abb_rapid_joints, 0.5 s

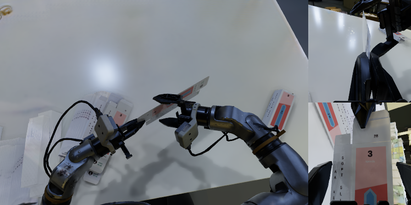R joints -40 -72 41 -1 2 -42 21, 294 -68 133, 37 87 -33, 41 17 90, 81. L joints -18 31 -8 -39 -46 46 -23, 266 -13 134, 47 -88 -7, -87 -47 12, 2. Camera 88 -28 653, 41 -5 -91, -11 -99 0
T_ROB_R: MoveAbsJ [-40.0,-72.1,41.5,-1.2,2.5,-41.8,21.3], vmax, fine, tool0;
T_ROB_R: g_MoveTo 81.1;
T_ROB_L: MoveAbsJ [-17.6,31.2,-7.5,-38.7,-45.9,46.0,-22.8], vmax, fine, tool0;
T_ROB_L: g_MoveTo 1.9;

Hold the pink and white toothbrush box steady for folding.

T_ROB_R: MoveAbsJ [-42.4,-70.3,43.3,1.4,5.8,-42.6,26.0], vmax, fine, tool0;
T_ROB_R: g_MoveTo 81.8;
T_ROB_L: g_MoveTo 0.0;
